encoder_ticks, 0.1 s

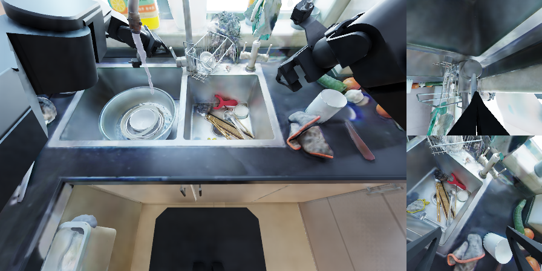R joints -46 45 43 -120 -40 -12 89, 562 -211 411, 61 6 -79, 52 -78 34, 99. L joints 77 -10 -108 0 -108 67 2, 799 166 305, 39 -63 -67, 87 48 5, 0. Torso joints 69. Base. Camera 217 24 663, 50 0 -87, 0 -100 0
1525,2562,2536,680,1592,1907,3057,99,2929,1932,820,2044,816,2805,2071,0,69,0,0,2048

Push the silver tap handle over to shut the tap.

1527,2562,2536,680,1592,1907,3057,99,2929,1934,820,2044,816,2800,2078,0,69,0,0,2048
